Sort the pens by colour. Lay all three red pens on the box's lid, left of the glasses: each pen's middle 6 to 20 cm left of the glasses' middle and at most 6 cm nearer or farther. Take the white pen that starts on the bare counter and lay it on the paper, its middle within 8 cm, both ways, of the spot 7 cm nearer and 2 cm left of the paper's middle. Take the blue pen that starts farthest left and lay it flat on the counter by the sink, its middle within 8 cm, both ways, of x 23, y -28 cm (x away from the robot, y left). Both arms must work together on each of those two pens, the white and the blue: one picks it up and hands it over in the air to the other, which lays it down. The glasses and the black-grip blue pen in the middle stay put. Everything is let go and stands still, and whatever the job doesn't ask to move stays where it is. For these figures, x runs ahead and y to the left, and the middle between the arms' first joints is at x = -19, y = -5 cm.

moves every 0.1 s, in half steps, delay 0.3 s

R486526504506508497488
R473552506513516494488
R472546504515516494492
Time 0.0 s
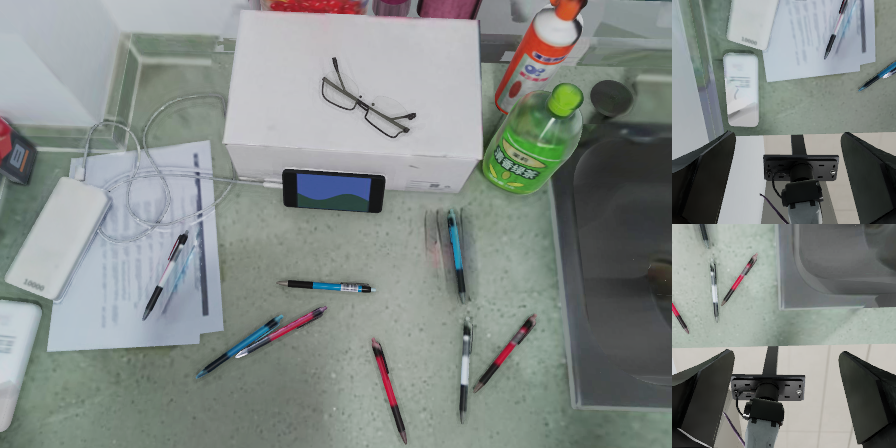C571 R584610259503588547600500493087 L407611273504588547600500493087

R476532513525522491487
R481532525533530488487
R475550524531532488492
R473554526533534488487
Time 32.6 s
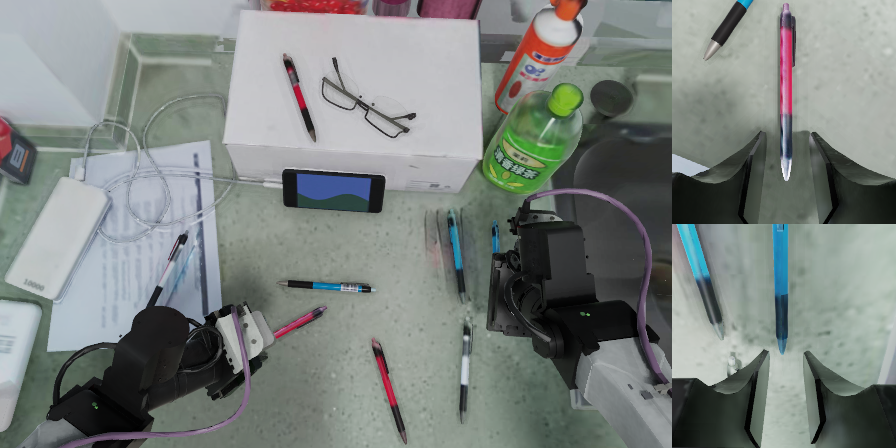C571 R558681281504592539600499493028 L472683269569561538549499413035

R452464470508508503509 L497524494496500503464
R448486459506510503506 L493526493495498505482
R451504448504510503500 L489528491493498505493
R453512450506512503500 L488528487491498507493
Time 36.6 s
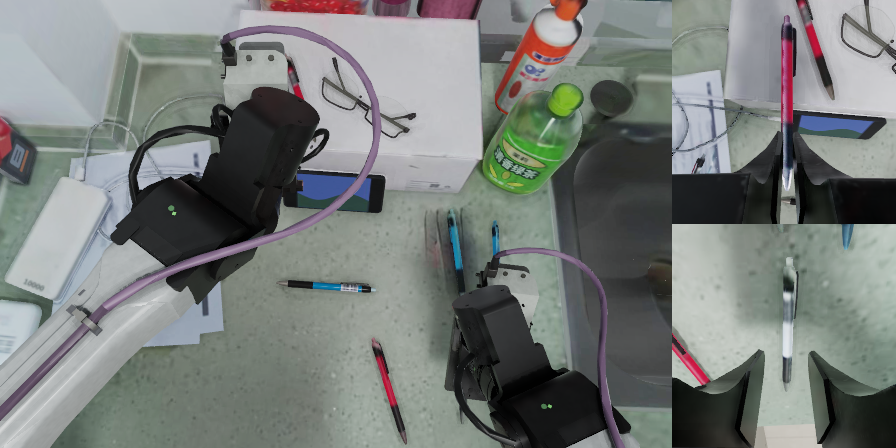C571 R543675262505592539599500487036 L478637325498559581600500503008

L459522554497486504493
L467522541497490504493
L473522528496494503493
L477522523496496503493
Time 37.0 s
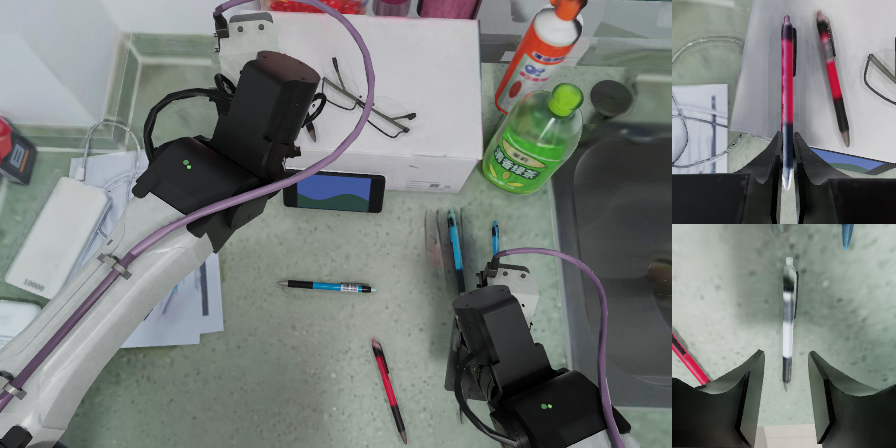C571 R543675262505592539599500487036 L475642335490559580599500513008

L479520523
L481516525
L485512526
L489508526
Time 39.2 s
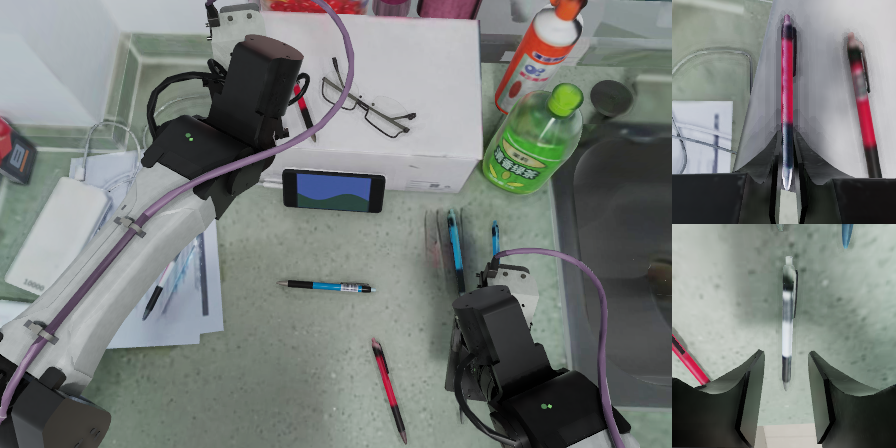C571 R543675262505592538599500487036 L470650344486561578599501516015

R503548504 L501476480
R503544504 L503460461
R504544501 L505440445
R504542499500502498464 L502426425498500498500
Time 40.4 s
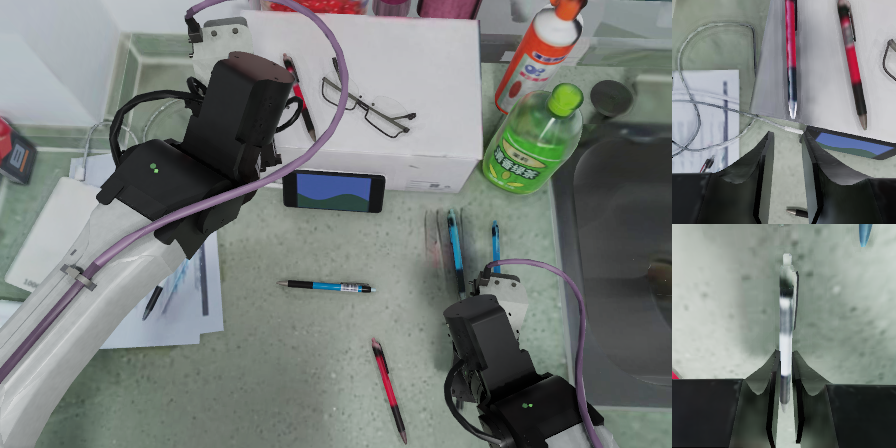C571 R543683262505592539599501486009 L470640328492565576599497513023

R507466493 L517476417490512469505
R492444503501502510492 L521480429490510471508
R483436506501500520492 L523486430490510471508
R476432505499500526492 L520490427490510471505
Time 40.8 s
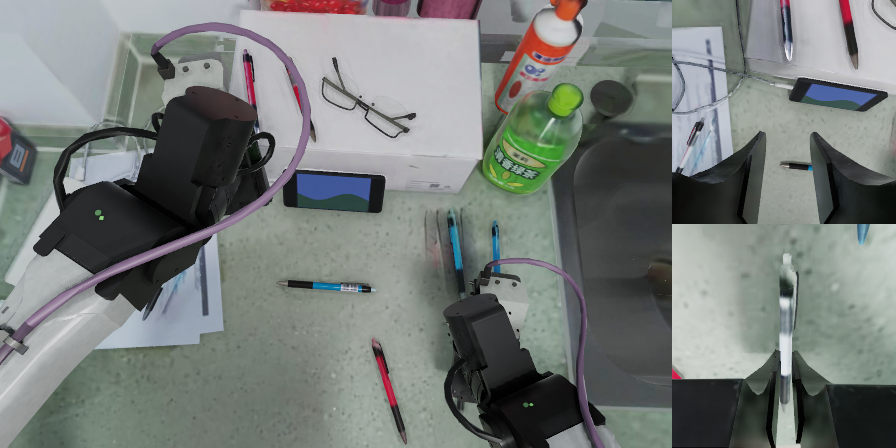C571 R543681262505592538599500486009 L471637314507570571598484507036

R457438514498498533492 L522484424492510469505
R444448518497498537492 L527474428495510466505
R434458521497496537492 L527474430497510466500
R425470526495498539492 L531476429495510466500
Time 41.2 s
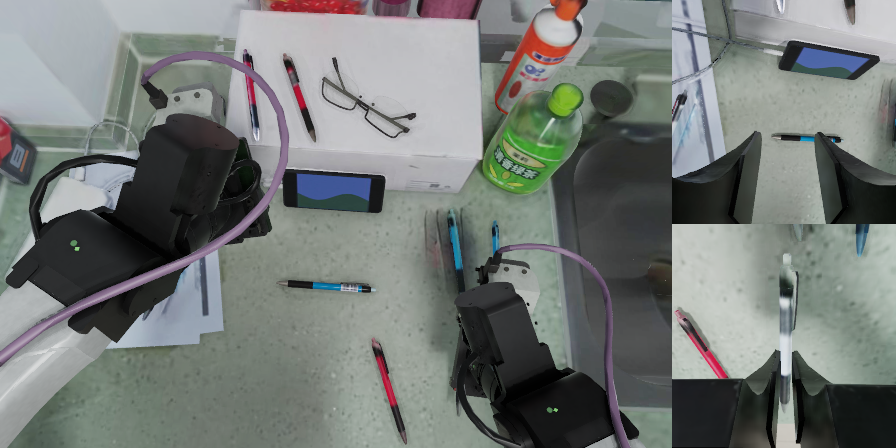C571 R540670265498591542599508487009 L472640305516575564597475504045

R417482531495498539492 L533480429495512466500
R416490533493498537492 L533480431495512466500
R411490540497496539492 L533486431495512466500
R402482549502494542492 L538486434495512466500
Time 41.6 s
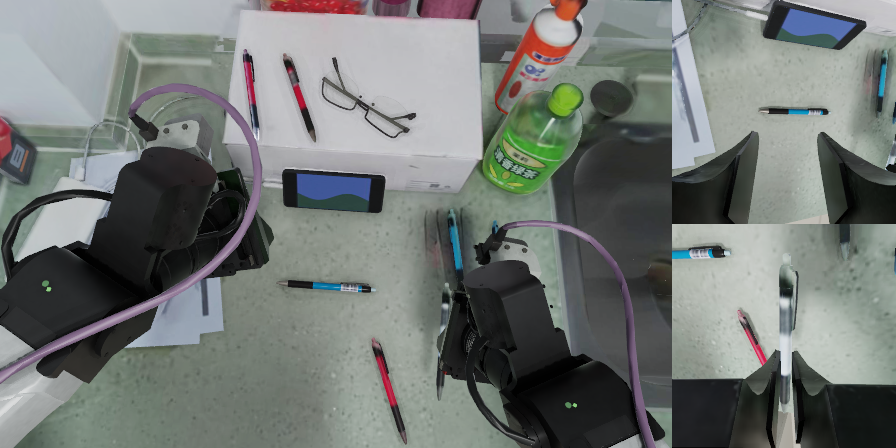C571 R532661270483588544596524488009 L473640296527576560594465502048

R400478554504496544492 L540488436495512466500
R399476556506496546492 L545494446494512467500
R397474556506496546492 L550500453493512465500
R397474556506494546492 L551502459493512465500
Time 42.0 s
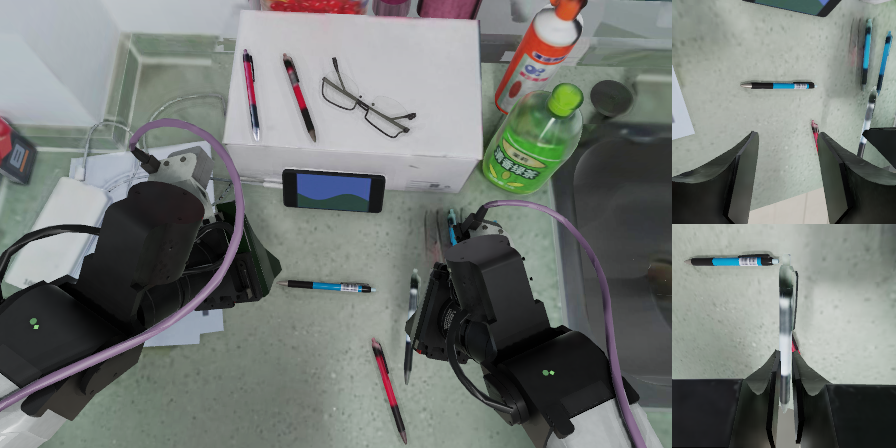C571 R521660274470586542592537488009 L476642287538575554589455500048

R395472558506494546492 L556506464495510466500
R400472554508494543492 L557504470498510468500
R410474548508494541492 L555502476498508472500
R423476541507494535492 L548502481499508476500
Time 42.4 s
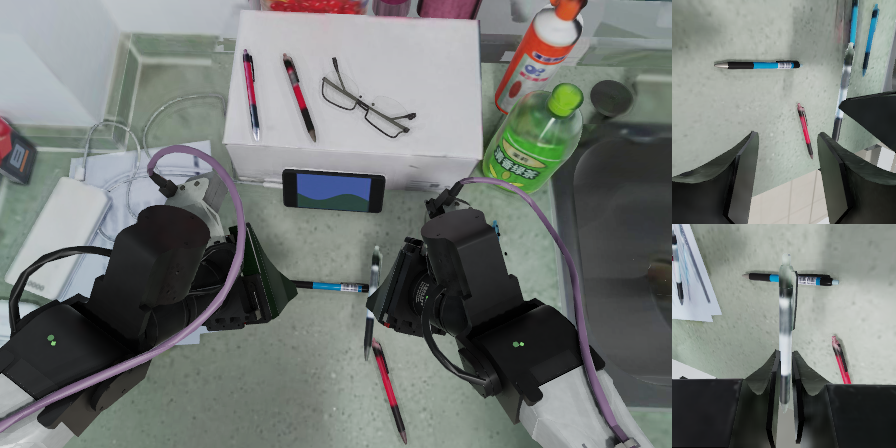C571 R509657281456579543584553489009 L481647281549574547584445499048

R444482532506496527492 L544508484497506480500
R461486523505496520492 L540518485496506484500
R472490516504496516492 L536522483496504486500
R476494513504494514492 L532518484496504488500
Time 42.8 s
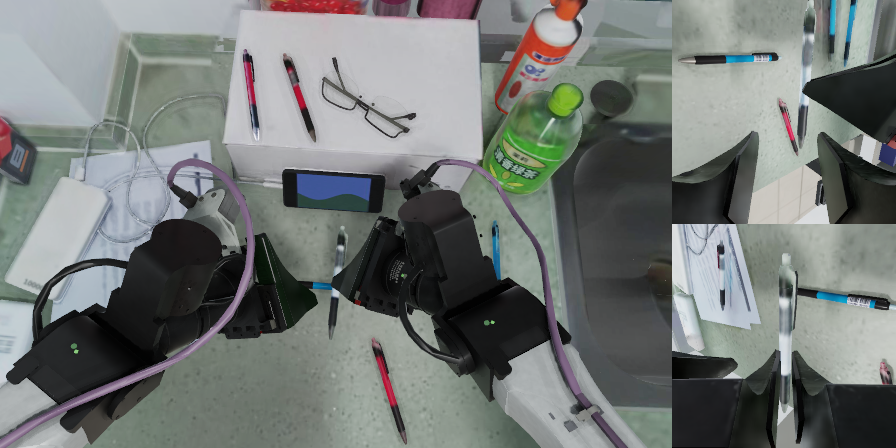C571 R499655287446572543576564490009 L487648279557569545578437497048

R478498513504494512492 L528514484498504488500
R477498511503494510492 L526510486498504488500
R481498511503496508492 L524512485497502490500
R487496508505498505492 L524514483497502490500
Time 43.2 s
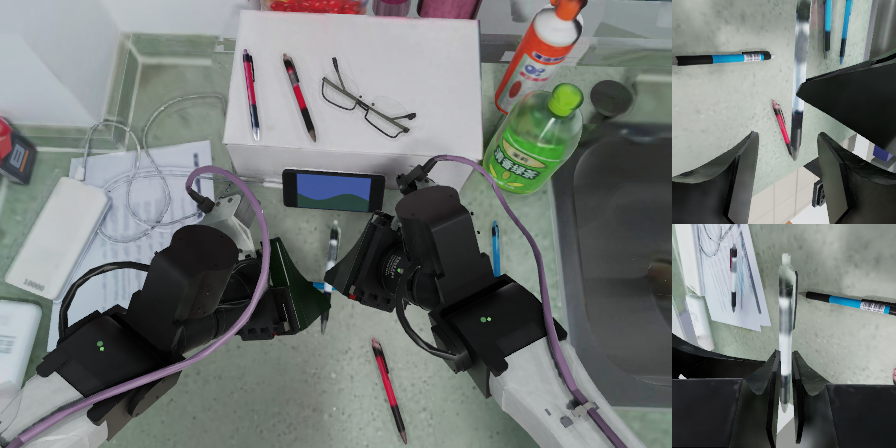C571 R497653288443570544574567490009 L491652279560567543576435497048

R491494505505498505492 L522512483497502492500
R496496503 L516508484497502492500
L512504484497502494500
R502506498 L510502485497502494500
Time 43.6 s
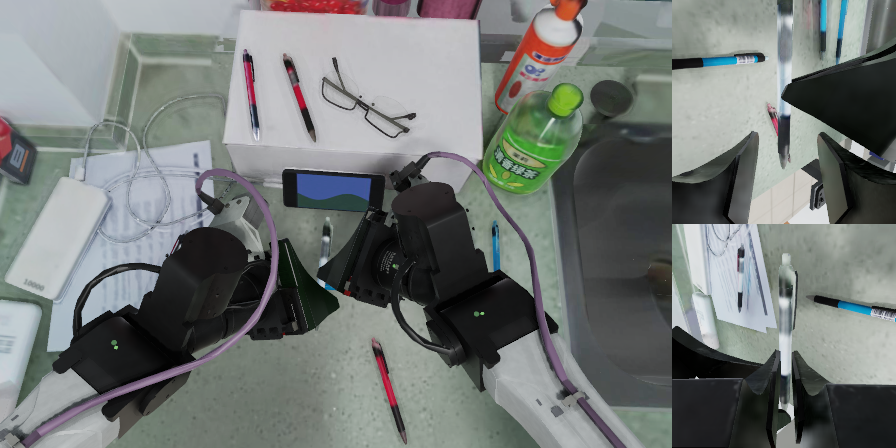C571 R495653289440567544572569492009 L493653279562566543574433496048

R504508497 L508504485497502494500
R504508497 L508504485497502494500
R503508496 L506502485
R503508496 L505496489
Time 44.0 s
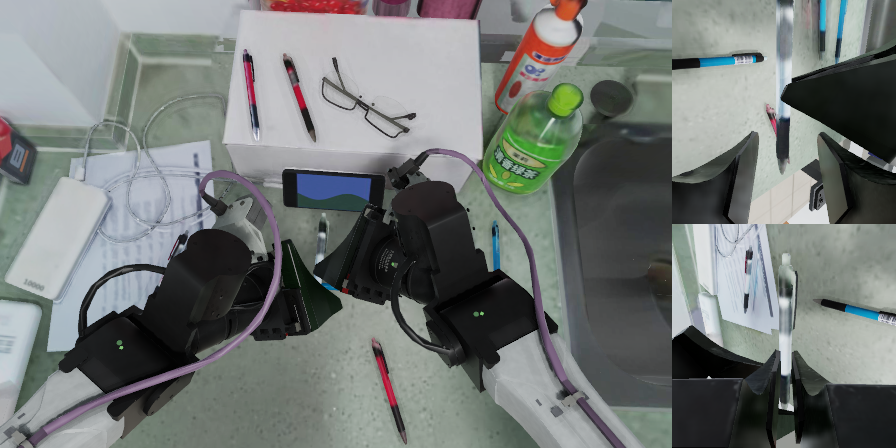C571 R494652290439565544570571494009 L494654279562566543574432496048

R504508497 L503492496
R504508497 L502492498
R504506497 L500494500
R503506496 L500494500
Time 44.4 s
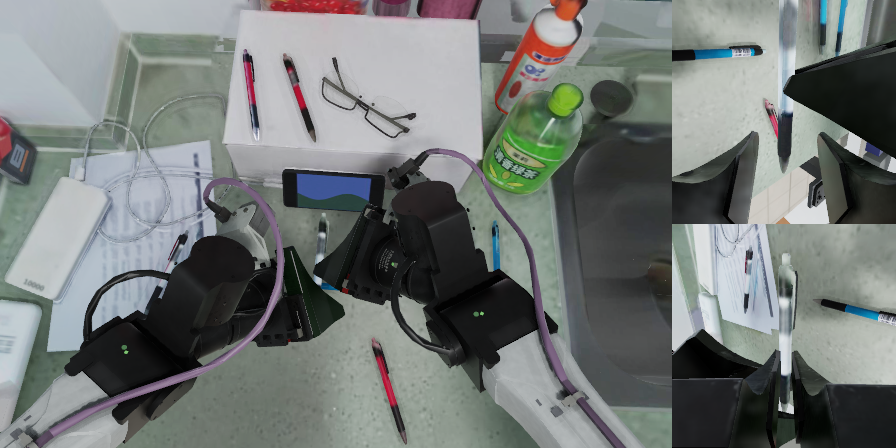C571 R494652290439565544570571494009 L495655277564565541573431497048

R504506497 L498494500
R502504498 L498494498
L498494500
L500494500
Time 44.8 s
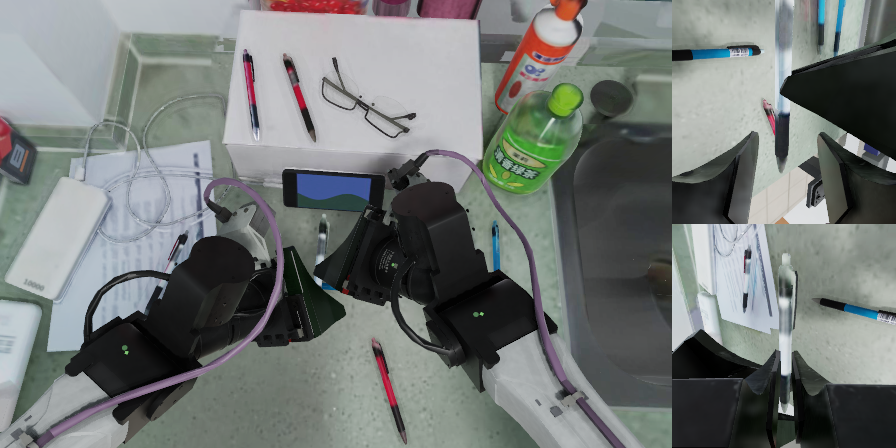C571 R494653289439566544571570493009 L495655277564565541572431497048

L500494500
L500494500
L498496500
hold
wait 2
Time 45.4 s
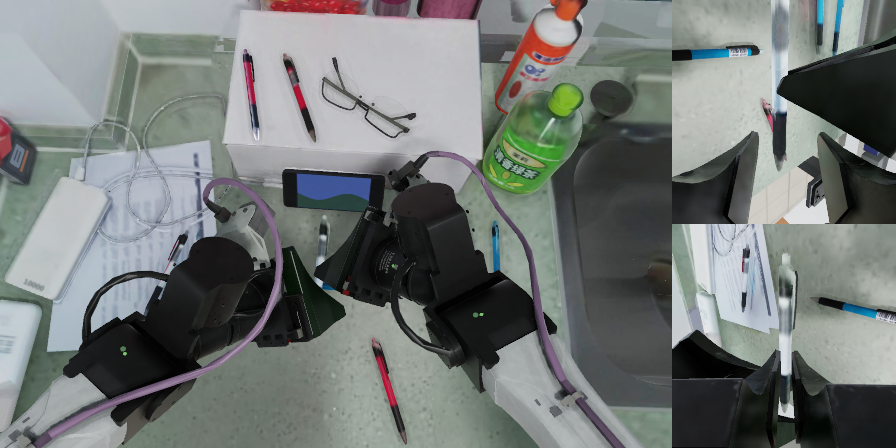C571 R494653289439566544571570493009 L495655277564565541572431497048

hold
L494506501500500500460
L488512502500500500460
L490510501500500500467
L496500503502502498490
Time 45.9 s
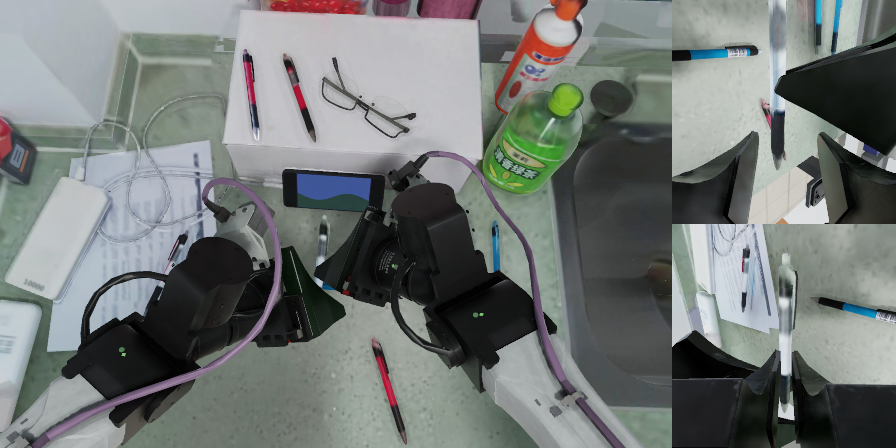C571 R494653289439566544571570493009 L495654277564564541572431497041

L500500502502502500491
L500500502502502500491
L500500502502502500491
hold
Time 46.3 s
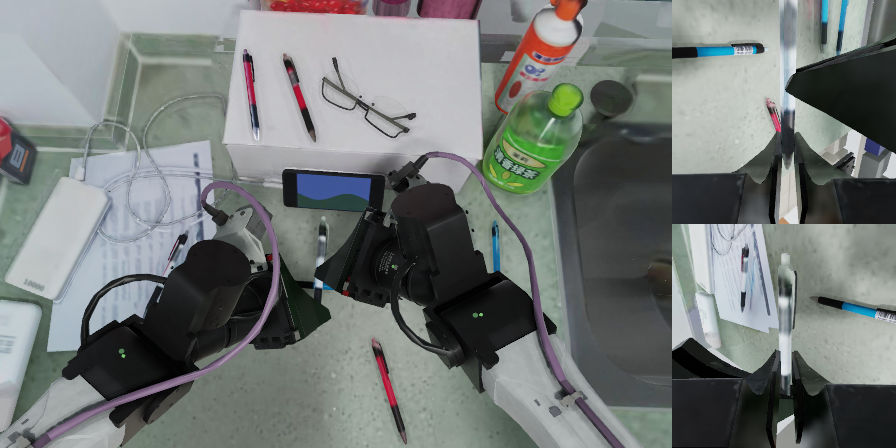C571 R495653289439566544571570493009 L494656276564565541572431497009

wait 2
R502496502500502500528
R502496502500502500528 L500498500
R524476497500500500523 L480498503
R546454494 L460500505
R551448491 L454500506
R555446474509498493500 L440498506501500506491
R551450457518494487500 L428502502502506514491
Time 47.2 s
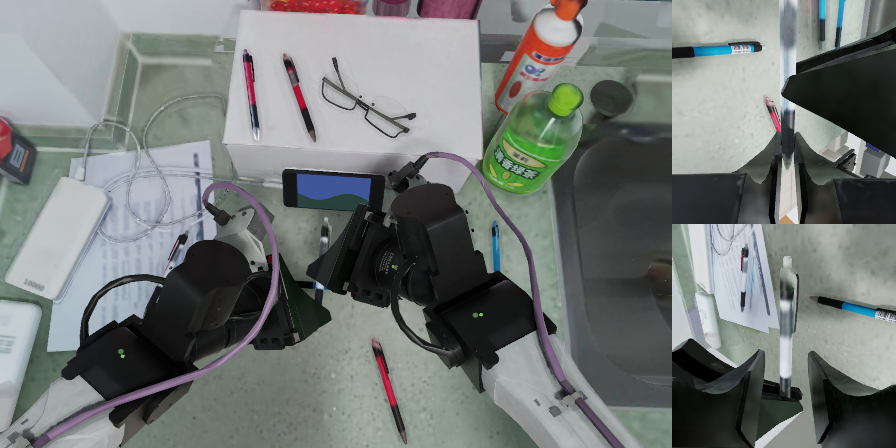C571 R495654289439567543571570492036 L493656276565565540572431495009

R549464445524492481500 L413508498501508520491
R548492439523492475500 L404518489499510526491
R542510440524494471500 L401526481496512531491
R536522439524494471500 L398532475495514535491
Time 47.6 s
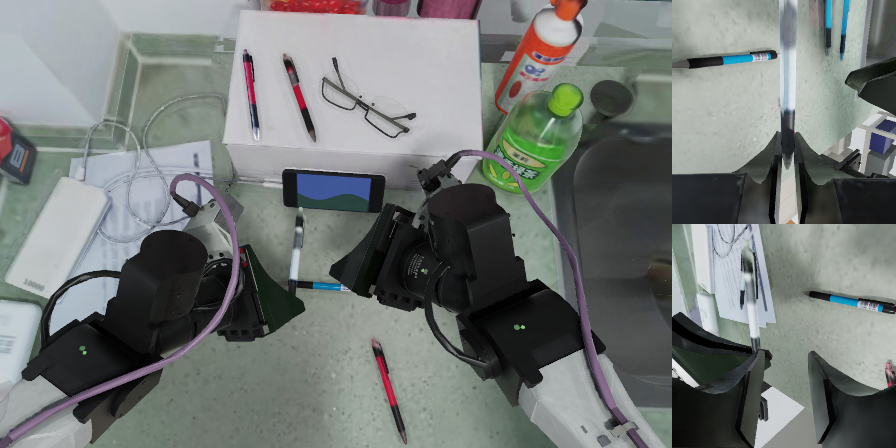C571 R503647286441566547573569494036 L485654279565563543572431492009

R529514460523496477500 L422530474492512529491
R526506470527498478500 L422528472492512529491
R523504475533498477500 L418524473494512529491
R523510463535496475500 L402520477496512531491
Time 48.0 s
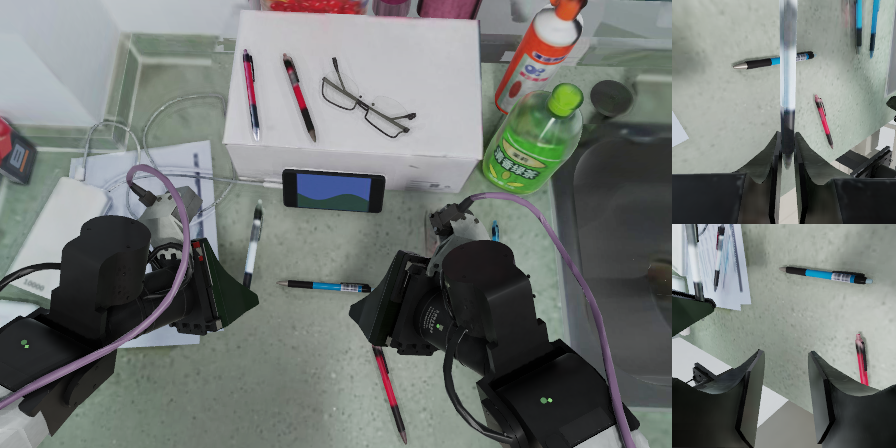C571 R508649275448569550580560502036 L471655281559568544579440487009

R519500477530498480500 L422516478495510525491
R520500483532500480500 L424518476493512525491
R520504481534500479500 L420518474494512527491
R524514465535500475500 L404518477494512531491
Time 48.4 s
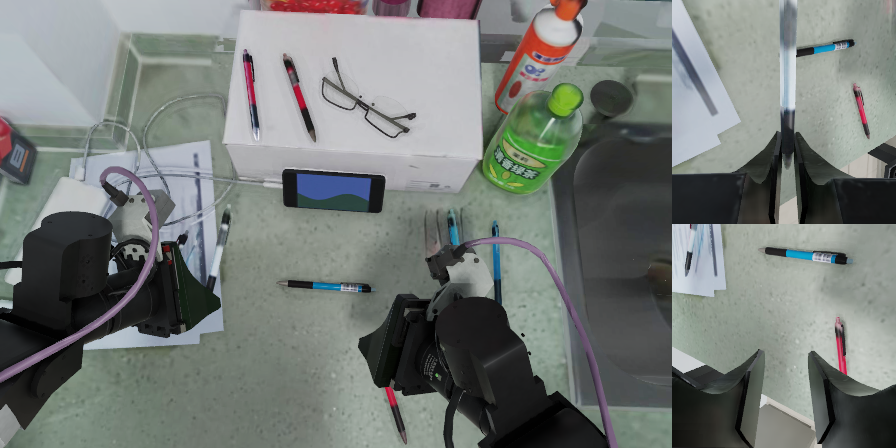C571 R511653267453569555586550510036 L459657281552574543585451482009

R519504479530500482500 L426510476495510525491
R520502487532502482500 L426510476495512525491
R522506487534502479500 L418510477496512529491
R522516471535500475500 L402512479496510531491
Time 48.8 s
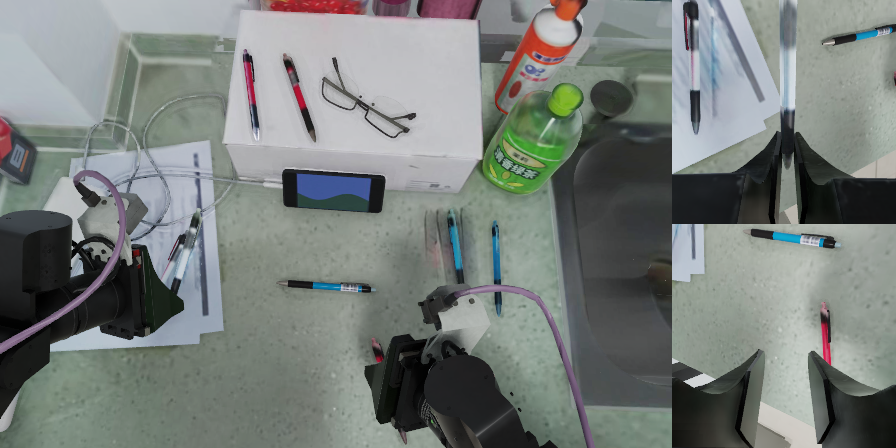C571 R513657260459567561590539517036 L447659280546578542589460477009

R520504483530502482500 L422510478494508527491
R521504489532504482500 L422514478496510527491
R523508489534506481500 L416520479496510531491
R523520477535504477500 L400526479496510533491
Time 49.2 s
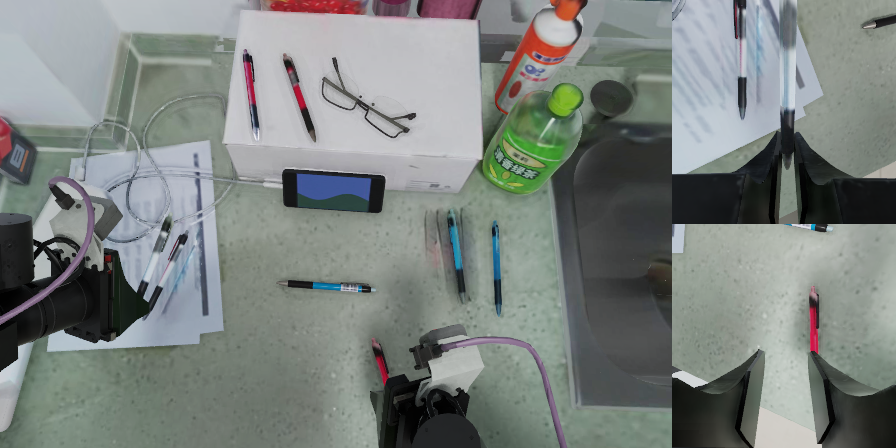C571 R514662253463564567593528524036 L436661280540581542591470471009

R521508489530504482500 L422524476492508529491
R520514501530508484500 L434546471490508530491
R517520508530508486500 L443566467488510530491
R516534502530506484500 L437578468490508530491
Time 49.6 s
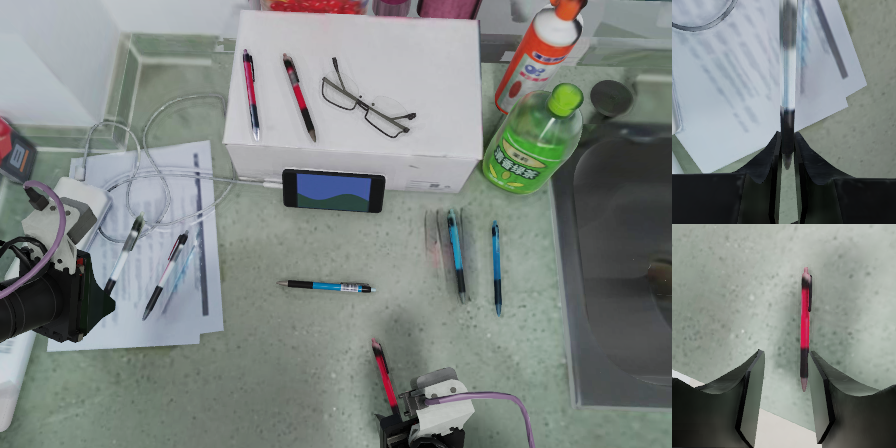C571 R516667247468560573594515529036 L424662281533583545592482465009

R515528506526506486500 L443564483494504527491
R510506515521506493500 L457556494497502521491
R505486520518506500500 L471554498496500517491
R502482518514506502500 L477556493492498513491
